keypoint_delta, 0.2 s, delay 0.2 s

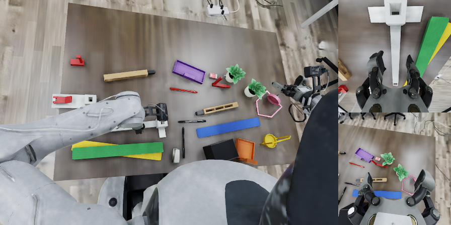R 657 608 335, -21 56 80, 97 0 25, 121. L 92 820 164, 26 97 4, 15 0 -99, 57. Camera 875, 25 94 25, 97 -26 0

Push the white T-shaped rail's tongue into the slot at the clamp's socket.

L505521500501501496500501505
